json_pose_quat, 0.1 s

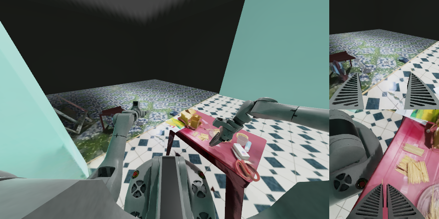R 242 -305 28, 17 33 -93, 91 -41 2, 8. L 518 236 141, 92 1 -39, 1 -100 1, 119. Base. Camera -247 27 559, 89 0 -46, 0 -100 0
{"right": {"position": [0.242, -0.305, 0.028], "rotation": [0.097, -0.823, -0.535, -0.164], "gripper": 0.008}, "left": {"position": [0.518, 0.236, 0.141], "rotation": [0.001, 0.833, 0.008, 0.553], "gripper": 0.119}, "base": [0.000, 0.000, 0.000]}

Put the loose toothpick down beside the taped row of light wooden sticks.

{"right": {"position": [0.241, -0.306, 0.024], "gripper": 0.010}, "left": {"rotation": [0.001, 0.833, 0.008, 0.552]}}
